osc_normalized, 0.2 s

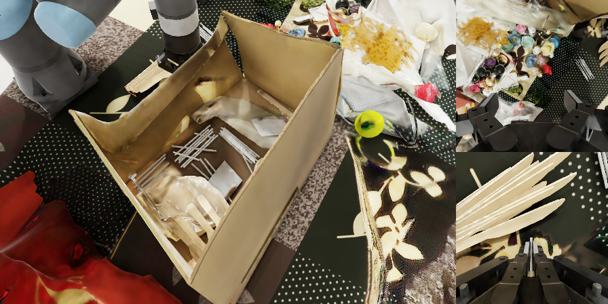R 230 -37 20, 0 0 -100, 49 87 0, 3. L 330 254 330, 2 -2 -100, -66 -75 0, 85. Camera 638 -353 615, -30 34 -89, 75 66 0

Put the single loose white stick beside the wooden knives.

[-0.013, 0.050, 0.049, 0.000, 0.000, 0.000, 0.99, 0.000, 0.000, 0.000, 0.000, 0.000, 0.000, -1.00]
